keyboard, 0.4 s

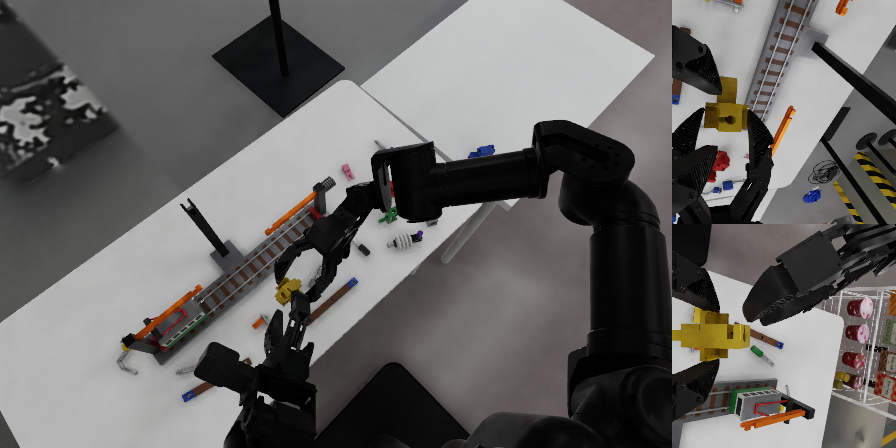R -92 814 200, -58 62 -53, -74 -12 66, 46. L -92 775 162, -8 61 79, 58 -61 53, 45. Camera 1053, 0 92 39, 100 0 0

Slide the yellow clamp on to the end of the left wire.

R> x46 L> f1 w2 x1
